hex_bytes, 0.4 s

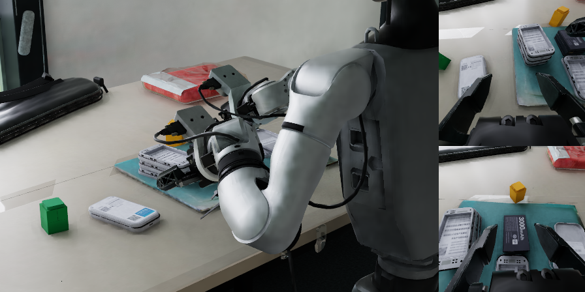R -8 494 1316, -57 59 57, 71 0 70, 63. L -57 499 1133, -54 56 63, 76 0 65, 74. Camera 550, 0 37 93, 100 0 0

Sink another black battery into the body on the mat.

7517DB85E82080C7EE3AC800800800800800800162
